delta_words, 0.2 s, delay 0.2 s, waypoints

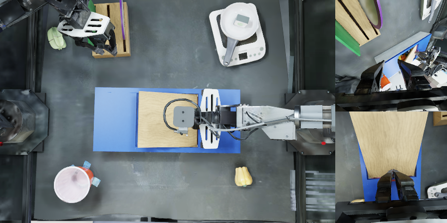R 75 749 23, -43 90 1, 2 0 100, 0. L -150 675 199, 41 87 -28, 85 -47 -22, 36. Camera 848, 1 100 6, 100 -1 0

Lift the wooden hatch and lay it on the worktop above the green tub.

R right 1 down 3 near 3 tipaway 0 L right 53 down 2 near 79 tipnear 20 cw 14 tipright 26 close 1
